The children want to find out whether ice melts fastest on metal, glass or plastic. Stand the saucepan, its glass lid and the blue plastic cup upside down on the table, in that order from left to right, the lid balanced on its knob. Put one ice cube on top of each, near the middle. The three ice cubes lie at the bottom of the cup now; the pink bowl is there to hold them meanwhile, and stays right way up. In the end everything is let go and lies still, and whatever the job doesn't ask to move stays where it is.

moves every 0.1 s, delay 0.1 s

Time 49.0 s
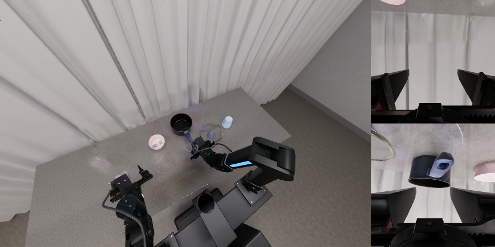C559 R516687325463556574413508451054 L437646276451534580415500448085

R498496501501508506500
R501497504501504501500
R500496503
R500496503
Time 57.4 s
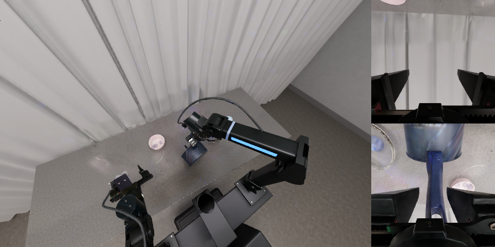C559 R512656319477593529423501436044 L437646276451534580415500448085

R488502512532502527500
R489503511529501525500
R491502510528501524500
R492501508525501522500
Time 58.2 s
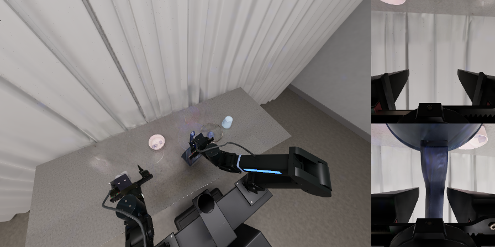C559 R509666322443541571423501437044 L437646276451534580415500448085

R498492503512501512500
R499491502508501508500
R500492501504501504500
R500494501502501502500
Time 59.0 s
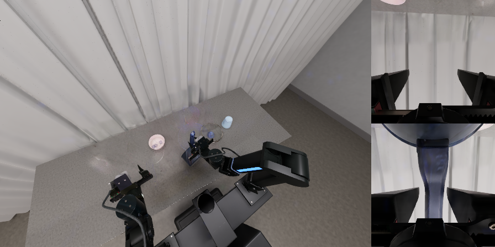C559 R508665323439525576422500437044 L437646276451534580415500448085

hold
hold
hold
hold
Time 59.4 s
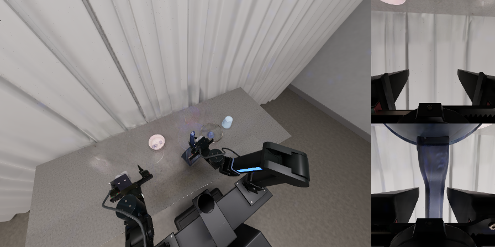C559 R508664323439524576422499438044 L437646276451534580415500448085

R498500502
R496499503
R496498503500499500460
R497499501500499500460
R499501500500499500470
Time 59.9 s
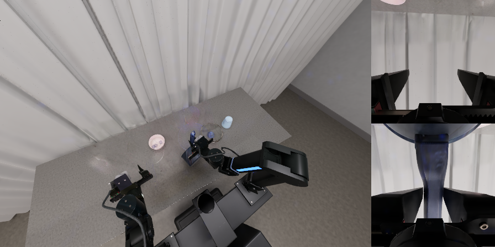C559 R507664324439524576422499438031 L437646276451534580415500448085

R499501500500499500471
R499501500500499500471
R499501500500499500471
R493501508496500497490
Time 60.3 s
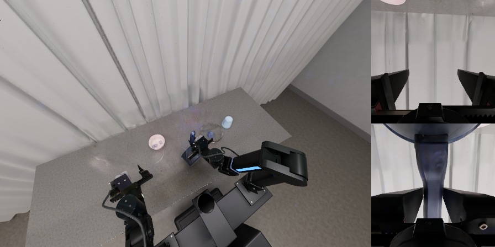C559 R507664324439523576422499438030 L437646276451534580415500448085

R488502515492500493490
R479506526486500489490
R474509532483500486490
R470515537479500484490
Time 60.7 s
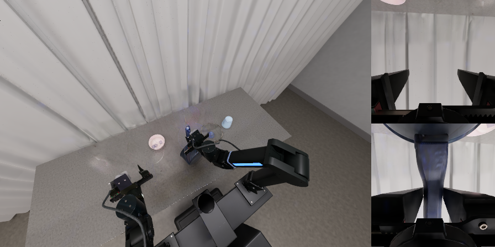C559 R501665331442538572422500437030 L437646276451534580415500448085

R469519538478500482490
R471524535478500482490
R473526532478500483490
R477529528479500484490
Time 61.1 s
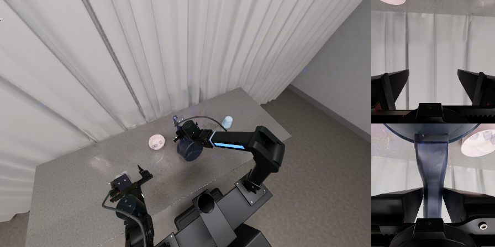C559 R489673346454567558422501437030 L437646276451534580415500448085

R480530525480500485490
R482531522482500486490
R483532520483500486490
R483538520487500489490
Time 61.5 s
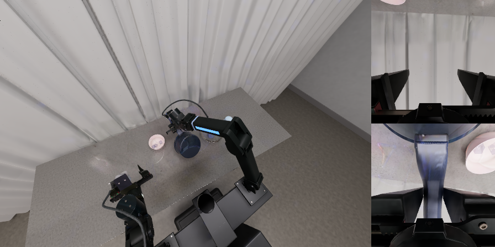C559 R480684357469587539422501437030 L437646276451534580415500448085

R483543520490500493490
R484549519494500496490
R485552517497500498490
R488552512
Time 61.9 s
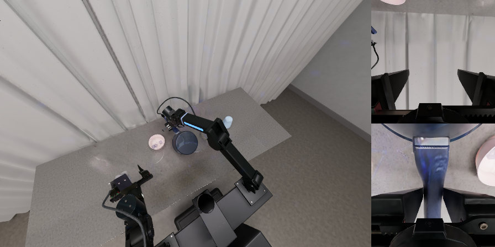C559 R474701365477593530422501437030 L437646276451534580415500448085

R490551510
R492537508
R493524507
R493510506
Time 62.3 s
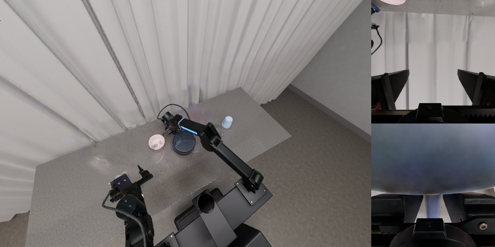C559 R472719367479594527422501437030 L437646276451534580415500448085

R493506507502500502490
R494501506503500502490
R495498505503500502490
R496497505502500502490
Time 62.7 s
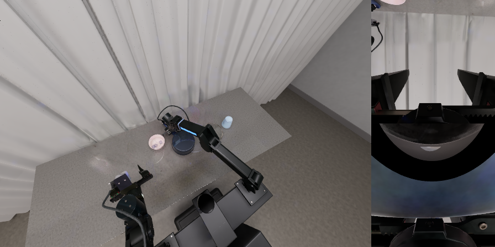C559 R471722367479594527422500437030 L437646276451534580415500448085

R496497505
R496498505
R496498504
R497497504
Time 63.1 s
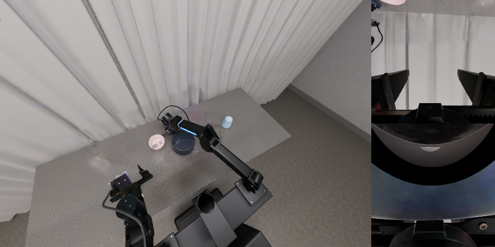C559 R471722368478594527423500437030 L437646276451534580415500448085

R498498503
R499498502
hold
hold
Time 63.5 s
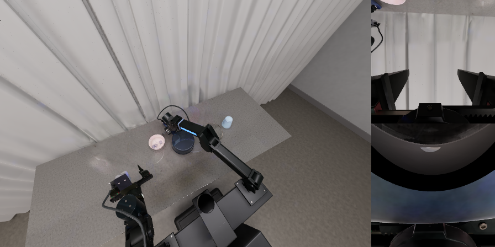C559 R470722368477593528423500437030 L437646276451534580415500448085

hold
R500500500501500500519
R500500500501500500519
R500500500500500500517
R504503495
R505506494497500497500
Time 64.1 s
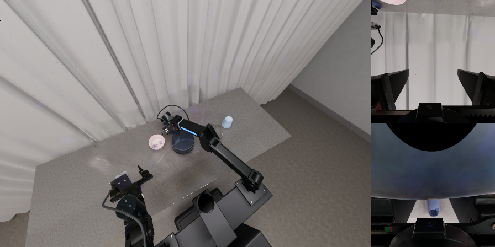C559 R469720370475592531422500437047 L437646276451534580415500448085

R504507495498500498500
R502505496
R504488494
R504468493
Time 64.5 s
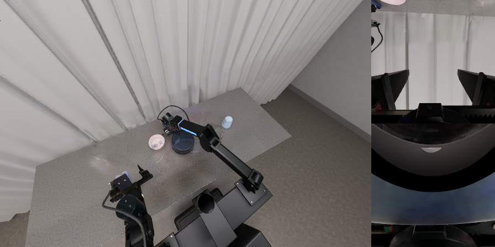C559 R471722368478593528422501437048 L437646276451534580415500448085

R501453490502494502500
R500451487504488503500
R495466481507475503500
R488478478509465505500
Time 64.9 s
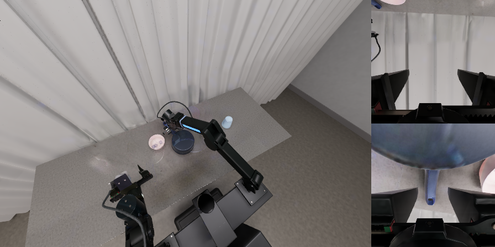C559 R473706364474592529429502430048 L437646276451534580415500448085

R482488476511457506495
R479491475513453506495
R478491475514451507494
R478491474514450507500
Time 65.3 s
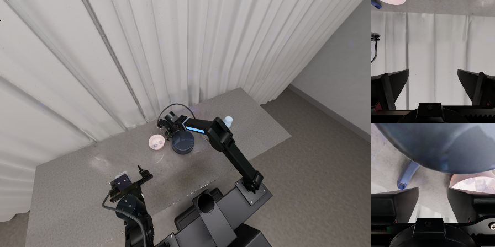C559 R468703354456587521473509404043 L437646276451534580415500448085

R479491473514449507500
R480491471514449507500
R481492470513449507495
R482494469512449506495
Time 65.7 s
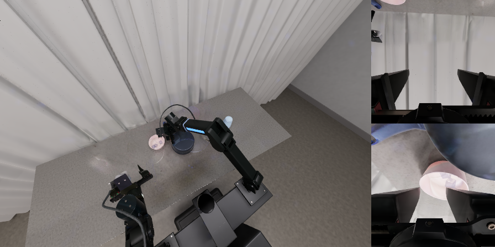C559 R460700345441581503531526409040 L437646276451534580415500448085

R488498472509458504495
R493499476506467503500
R497499485503481502500
R500500491500492501500
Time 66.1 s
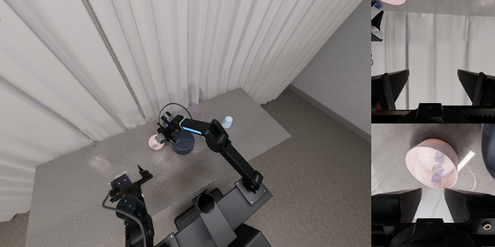C559 R455698337440579484567538437035 L437646276451534580415500448085

R500501495498497500500
R500500495
R500500495
R500500496
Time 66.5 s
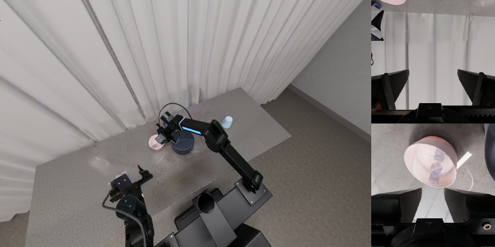C559 R455698337441579482570539440035 L437646276451534580415500448085

R500501497
R500500498
hold
hold
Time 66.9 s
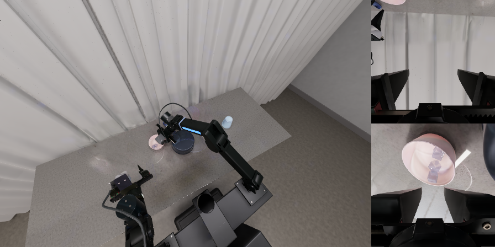C559 R455698336441578480570538439035 L437646276451534580415500448085

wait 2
R493506497
R486512494
R479521490
R473525487
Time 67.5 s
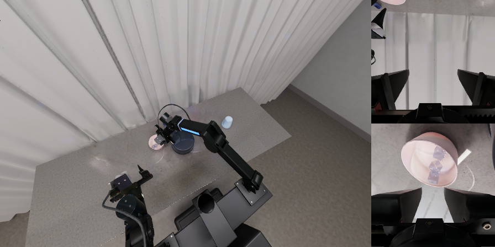C559 R452701335441578480570538440035 L437646276451534580415500448085

R477524492
R482521497
R488518503502502500500
R492518505
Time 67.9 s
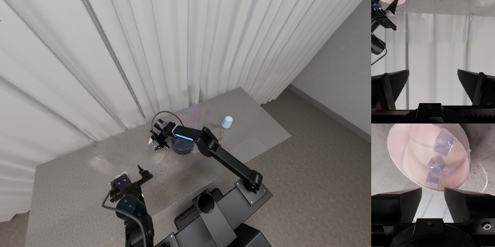C559 R443709330441578479571538441035 L437646276451534580415500448085

R494515503
R495511503
R497506503501502499493
R500503502501502499493
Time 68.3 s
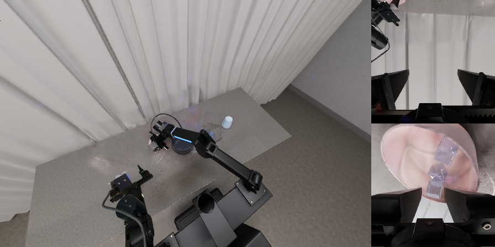C559 R441714330440578479571539441034 L437646276451534580415500448085

R501502502500502499486
R501501502501501499486
R500500503501501499486
R501501503501501499486
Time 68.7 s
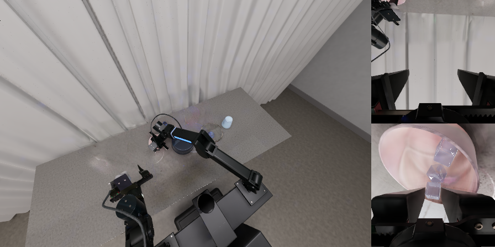C559 R441715330441578480571538440024 L437646276451534580415500448085

R501501502501501499493
R501502501500501500493
R500501501500501500493
hold
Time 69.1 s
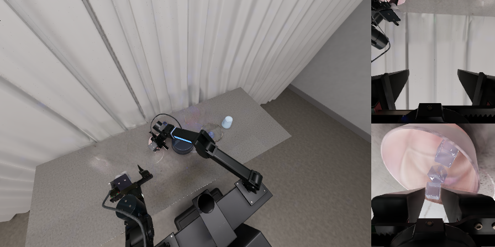C559 R441715331441578481570538440024 L437646276451534580415500448085

hold
R503492504
R506482508
R510464509
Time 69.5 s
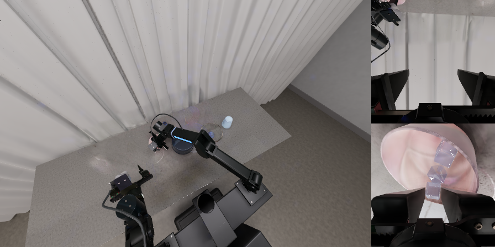C559 R442714331441579481570538439024 L437646276451534580415500448085

R512448508
R524449507498501502490
R537458506496503502490
R552472511494506502490
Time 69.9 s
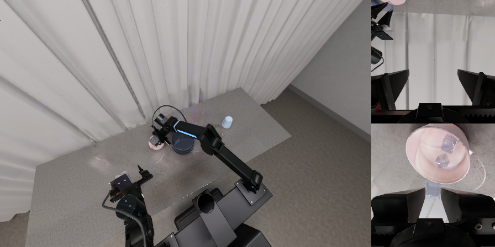C559 R449698334441579481569536437024 L437646276451534580415500448085

R559477515493508503490
R562481516492509505490
R563485515492510505490
R564489514492510505490
